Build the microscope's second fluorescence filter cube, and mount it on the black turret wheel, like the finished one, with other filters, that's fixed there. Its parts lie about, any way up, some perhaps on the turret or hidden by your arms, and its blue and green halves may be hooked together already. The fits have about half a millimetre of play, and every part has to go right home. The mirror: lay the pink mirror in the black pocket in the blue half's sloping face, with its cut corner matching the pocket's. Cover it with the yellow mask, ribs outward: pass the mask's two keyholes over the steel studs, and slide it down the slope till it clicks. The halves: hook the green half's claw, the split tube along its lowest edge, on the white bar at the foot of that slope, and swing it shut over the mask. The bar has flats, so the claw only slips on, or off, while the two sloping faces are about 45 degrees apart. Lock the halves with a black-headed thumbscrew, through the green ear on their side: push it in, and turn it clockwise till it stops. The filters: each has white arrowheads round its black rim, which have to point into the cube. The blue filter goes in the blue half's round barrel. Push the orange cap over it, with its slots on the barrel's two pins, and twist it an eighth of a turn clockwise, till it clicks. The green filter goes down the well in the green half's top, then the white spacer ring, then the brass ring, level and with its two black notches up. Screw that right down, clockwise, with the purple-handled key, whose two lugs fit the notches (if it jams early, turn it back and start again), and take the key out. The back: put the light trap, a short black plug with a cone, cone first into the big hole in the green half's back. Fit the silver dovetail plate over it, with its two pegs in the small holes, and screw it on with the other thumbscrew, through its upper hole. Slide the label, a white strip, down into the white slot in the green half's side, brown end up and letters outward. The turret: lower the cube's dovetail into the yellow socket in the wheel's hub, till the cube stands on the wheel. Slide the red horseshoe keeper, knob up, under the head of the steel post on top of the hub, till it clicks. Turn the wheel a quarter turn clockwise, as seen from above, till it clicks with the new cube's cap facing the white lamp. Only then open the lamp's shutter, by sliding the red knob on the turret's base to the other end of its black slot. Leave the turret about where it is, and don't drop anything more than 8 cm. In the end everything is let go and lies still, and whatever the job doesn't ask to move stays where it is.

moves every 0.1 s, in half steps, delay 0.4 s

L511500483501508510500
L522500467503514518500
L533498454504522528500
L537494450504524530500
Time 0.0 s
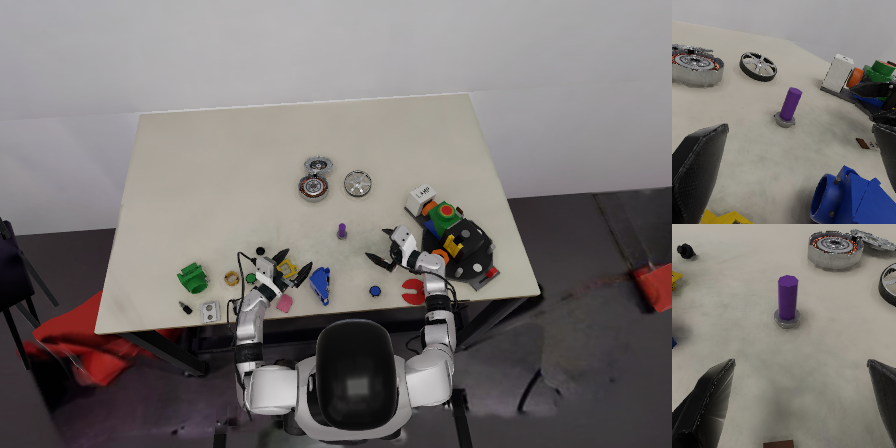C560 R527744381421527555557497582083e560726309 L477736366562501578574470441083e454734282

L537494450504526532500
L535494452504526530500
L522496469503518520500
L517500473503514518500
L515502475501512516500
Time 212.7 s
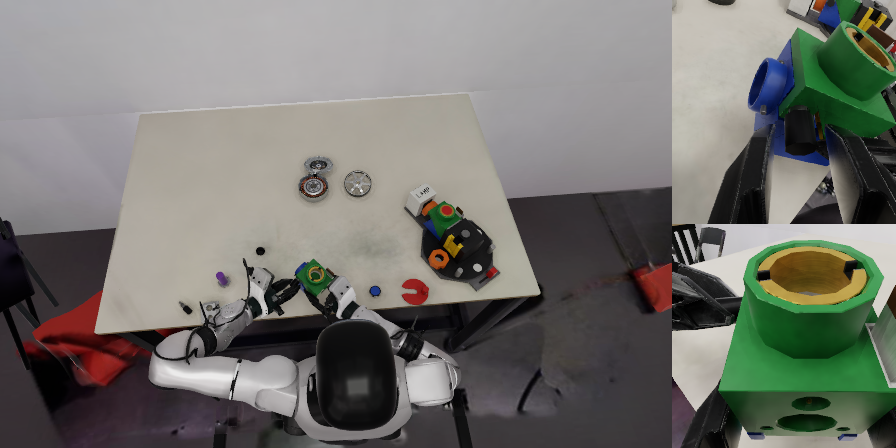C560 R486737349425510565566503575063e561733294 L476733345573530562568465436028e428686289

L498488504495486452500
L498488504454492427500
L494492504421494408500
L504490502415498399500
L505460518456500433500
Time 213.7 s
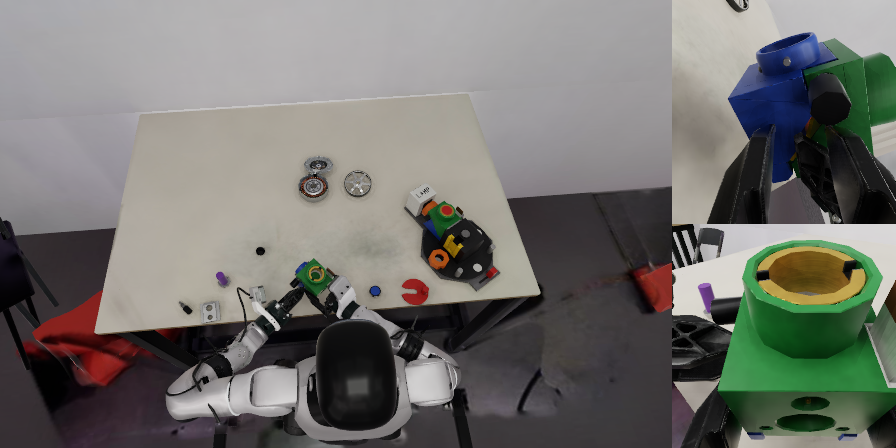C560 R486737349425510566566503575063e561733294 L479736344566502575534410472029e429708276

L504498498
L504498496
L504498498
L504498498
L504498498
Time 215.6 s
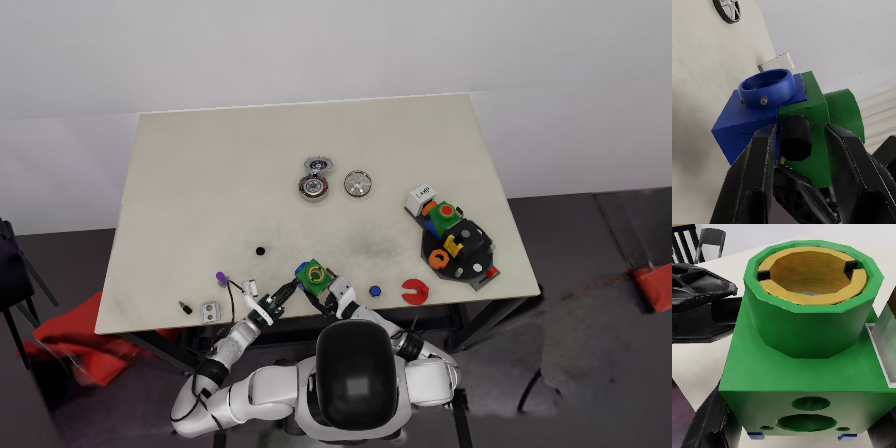C560 R486737349425510566566503575063e561733294 L476731346567500574532410471025e431712270

L500500500500500500493
L500498500500500500495
L500498500500500500495
L502500502500500500506
L506500504
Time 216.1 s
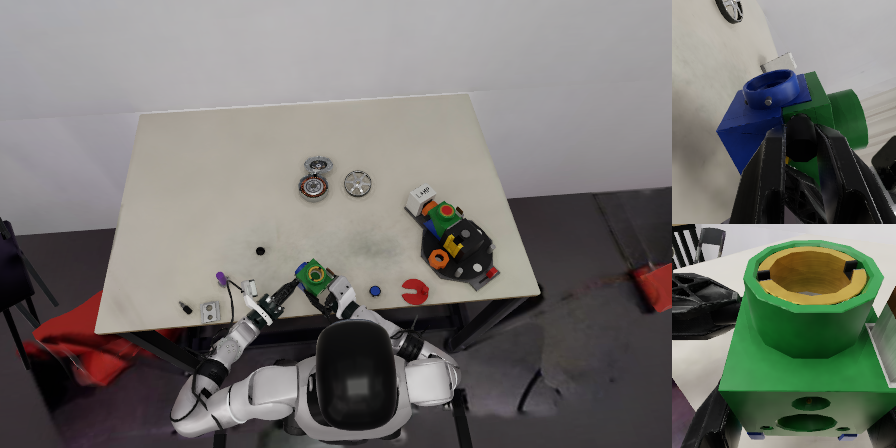C560 R486737349425510565566503575063e561733294 L476731346567500574532410471016e431712270

L506500504528500532500
L504500502557500563500e515524489
L502498502579502586500e517526485
R496498498 L500498500585502593500
R496498498 L500498500585502597500
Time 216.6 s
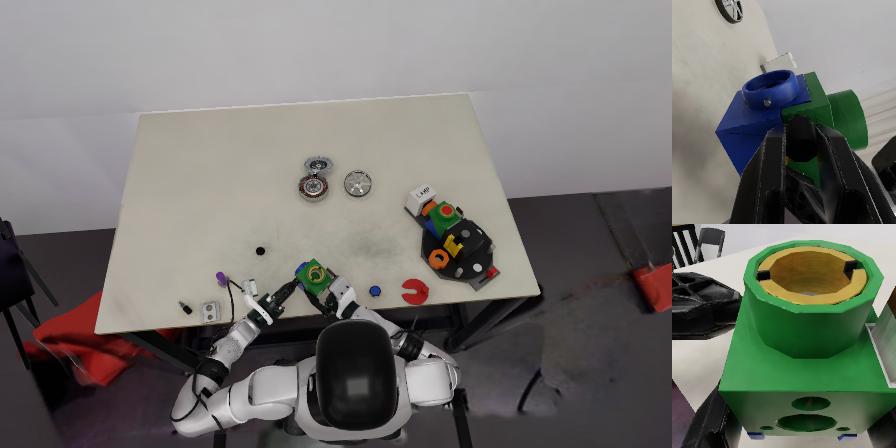C560 R486737349426510566567503575063e561733294 L476731346567500574535412468016e432713270

L500498500585502595500
L502500500585502595500
L502500500585502593500
L502500498585502593500
L502500498585502595500
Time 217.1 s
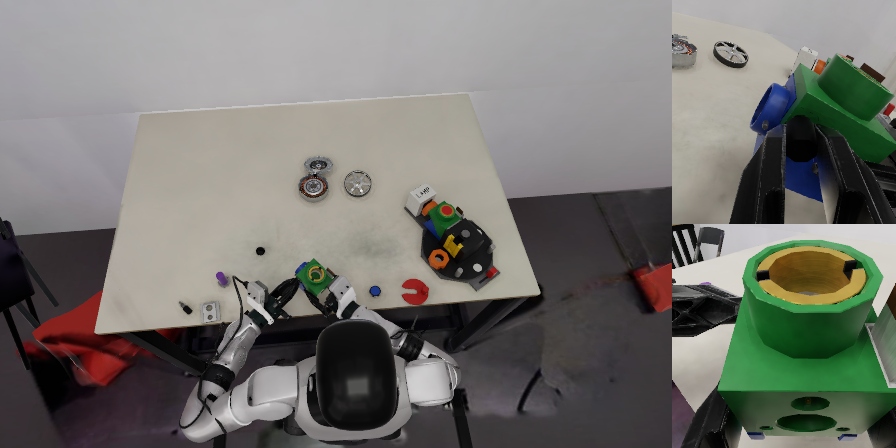C560 R486737349425510566566503575063e561733294 L476731346568501573572482433016e435717268

L502500498585502595500
L502500500583502593500
L502502498583502593500
L502502498583502593500
L500502500583502595500
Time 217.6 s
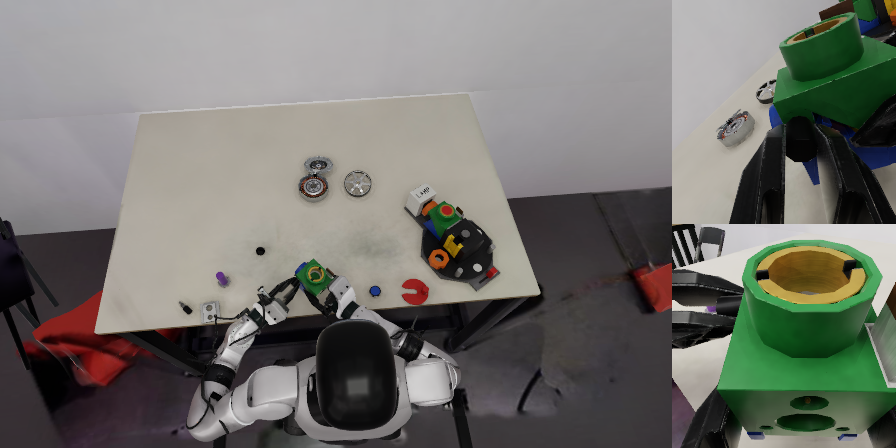C560 R486737349425510566566503575063e561733294 L477731346567503574552569450016e437720268

L500502500583502595500
L500502500583502595500e517514489
L500500500583502595500e515512487
L500500500583502597500
L500500500585502597500
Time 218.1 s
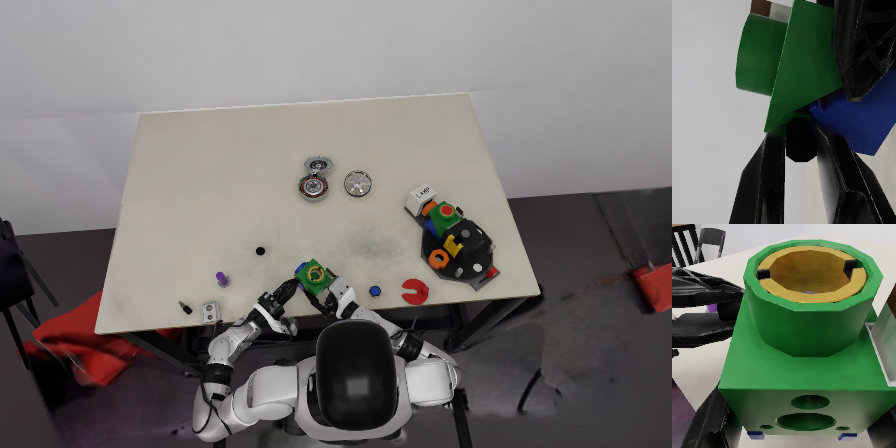C560 R486737349425510566566503575063e560733294 L477731346567503574489599506016e438722268

L502498500585500595500
L502498500585502593500
L500500496557500555500
R492502492500494500490 L489508483527494519500e478426577
R487510483496490496490 L480524471504494506500
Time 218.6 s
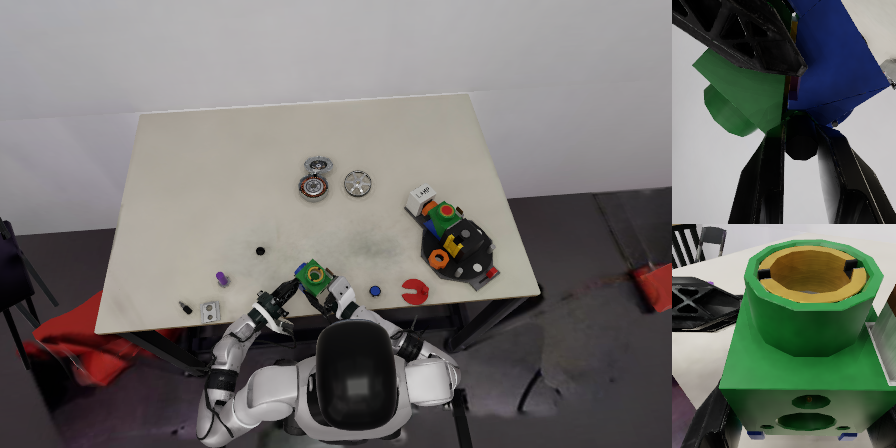C560 R486738349426510566566503575063e560733294 L477732346566505575433547557017e437719269

R492510492498496496490 L487520483496494500500
L496508494
L498504498
L498504498e500504492
L498504498e501506490
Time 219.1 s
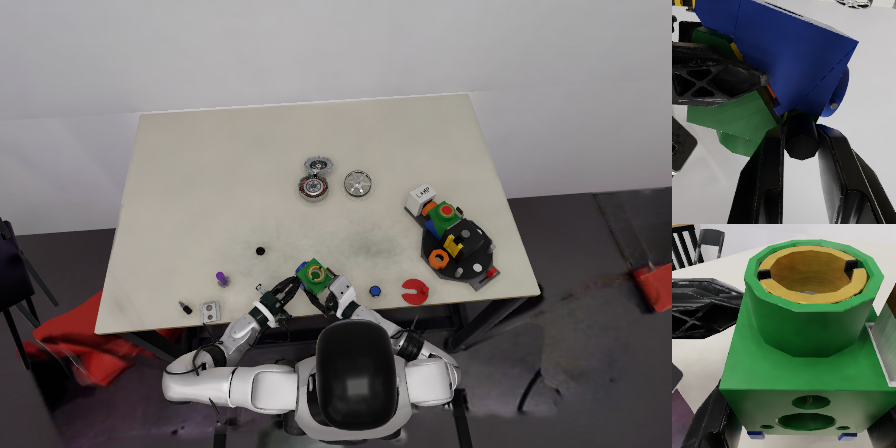C560 R486738349425510565566503575063e561733294 L477731346565502576425514564017e428702284

Le501506490
R502498502
R504498504
Le500504492
Le501506490
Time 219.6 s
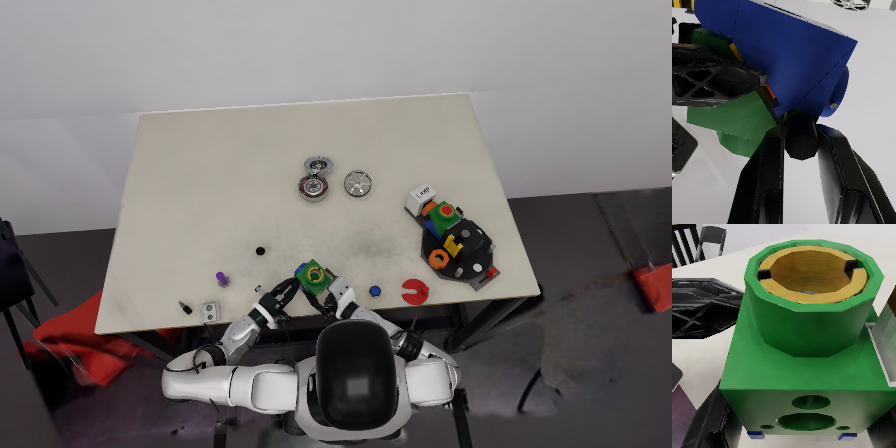C560 R485738349425510565566503575063e560733294 L477732346565502576425514564017e427701284

Le501506490
Le501506490
L500500500500500500514
L500500500500500500512
L500500500500500500508
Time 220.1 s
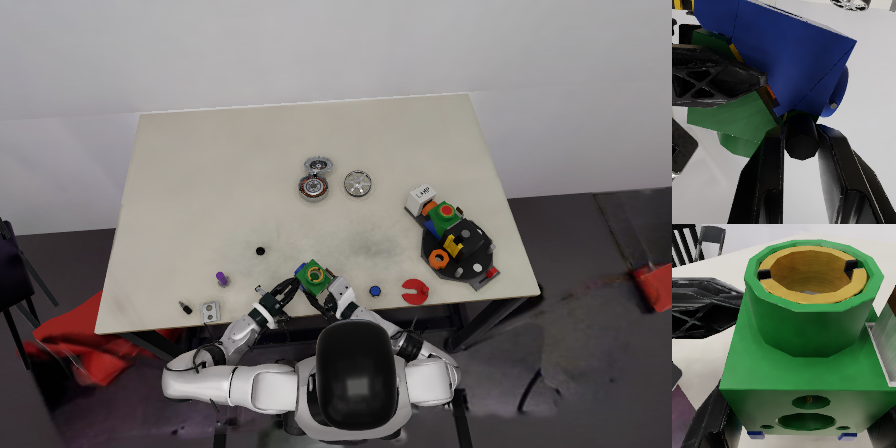C560 R486738349425510565566503575063e560733294 L477732346565502576425514564017e427701284

R502504500
R502504500
R502504500
R502504500 L500498502470498466500
L500498502440498433500
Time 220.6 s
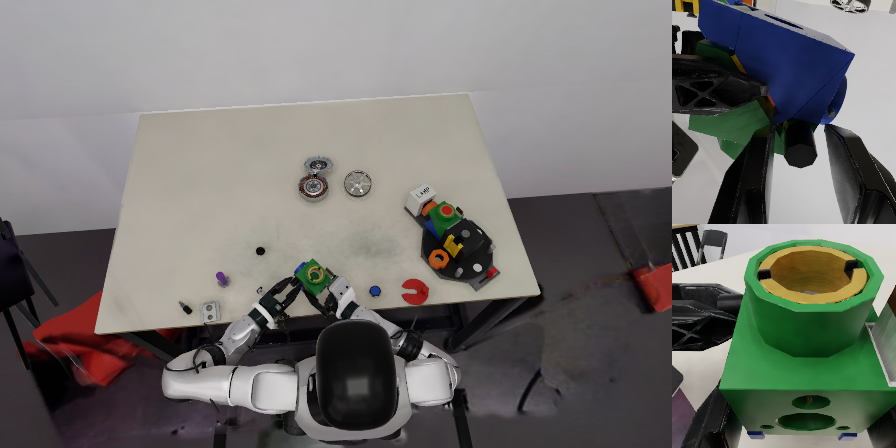C560 R485737349425509565566503575063e560733294 L477732346565503576425514564028e427701284

L498498504417496407500
L500500502411496401500
L500498500409496399500
L502496500409496399500
L504496500411496397500
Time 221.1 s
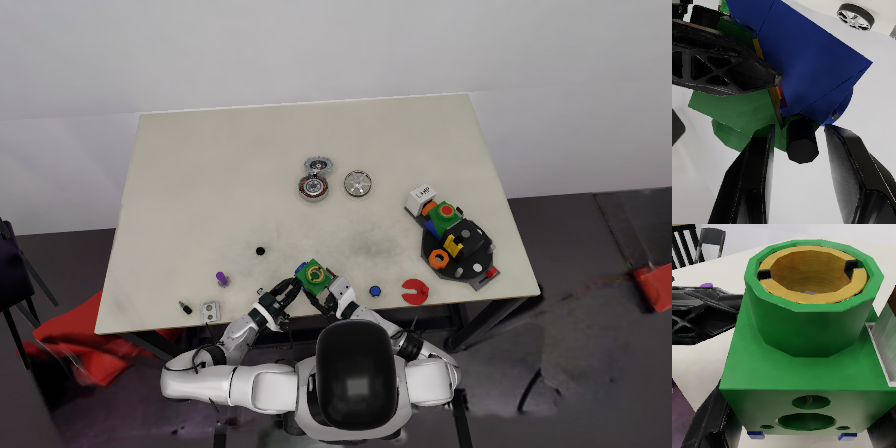C560 R486737349425510566566502575063e561733294 L477732346566504575434551556028e427699284

L504494500411498397500
L500496504411496399500
L502492502411496397500
L502492502411496397500
L500492502413496397500
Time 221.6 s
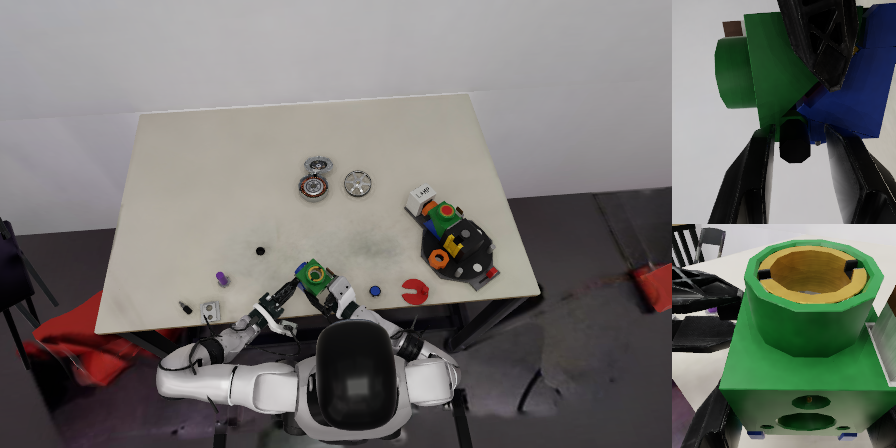C560 R486737349425510566566502575063e561733294 L477732346567505574492600500028e427696285

L500490504444498431500
L498490506476498465500
L498492504495498490500
L500496502
L502496502
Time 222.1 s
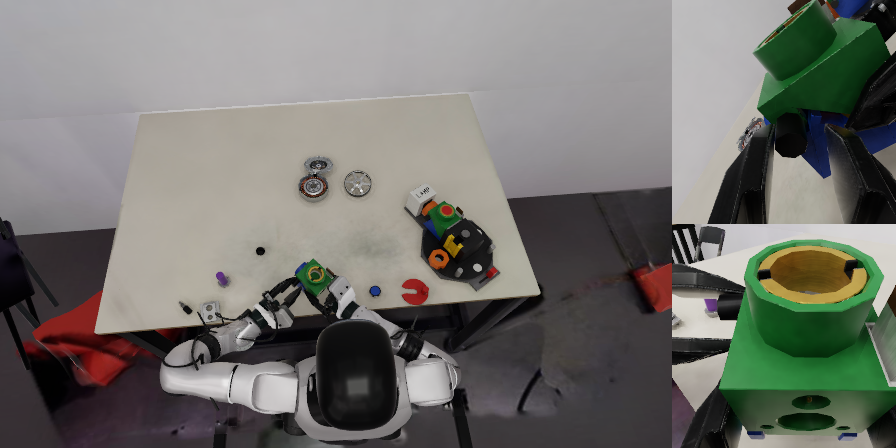C560 R486738349425510566566502575063e561733294 L477732346568505573551569448028e427698287

L502496502
hold
hold
hold
hold
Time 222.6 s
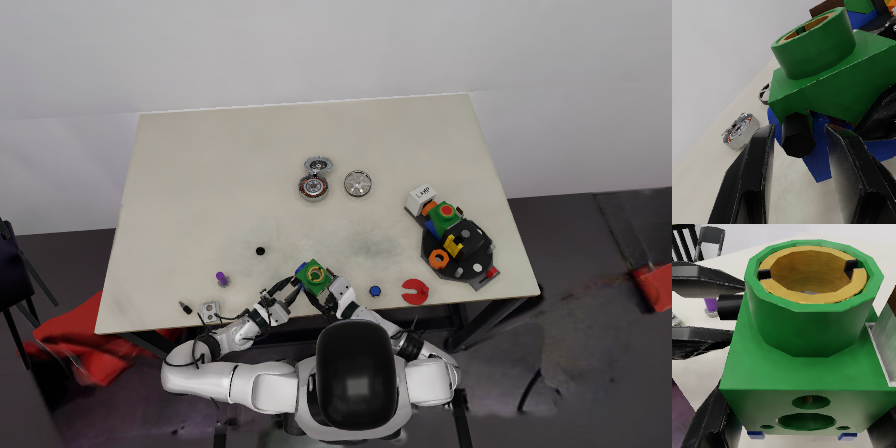C560 R486737349425510566566502575063e561733294 L477731346568503574557560445028e427699287

hold
L498500502
L496500502
L496500502
hold
L498500502502500500495
L498500502502500500495
L500500500502500500491
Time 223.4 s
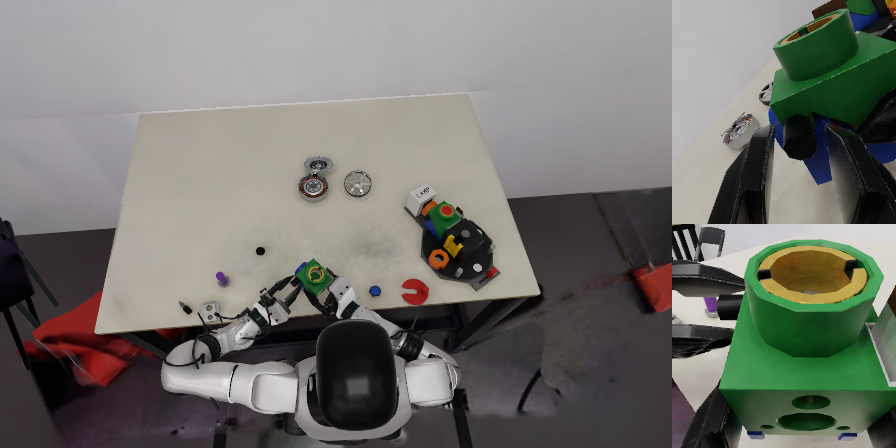C560 R486737349425510566566502575063e561733294 L477731346568503574558560444028e427699287

L502500500502500500491
L502500500500500500491
L502500500500500500492
L500500500500500500495
L500500500500500500495
